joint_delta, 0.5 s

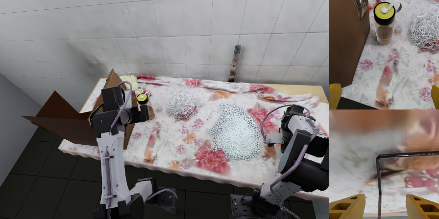R joints -24 97 59 -49 21 -101, 250 -405 49, -8 -35 -93, 97 -23 0, 41. L joints 13 65 87 -72 3 2, 261 285 320, 64 11 -76, 18 -98 1, 94. Camera -114 5 870, 57 21 -79, 12 -98 -17

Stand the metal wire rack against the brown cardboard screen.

R496501492503507493499 L493502523498499501501
